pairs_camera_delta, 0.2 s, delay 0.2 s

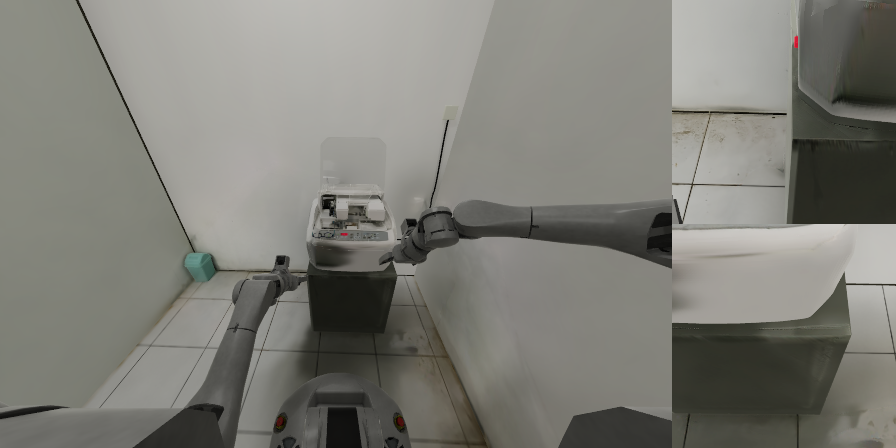R 237 151 750, -1 43 90, 100 1 0, 119. L -194 242 865, 2 18 98, 100 0 -2, 119. Base. Camera 1452, 1 -86 -51

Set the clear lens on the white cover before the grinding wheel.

R: position x=+0 y=+0 z=+0 | L: position x=+0 y=+0 z=+0 | base forward=+18 left=+8 turn_left=+0.0
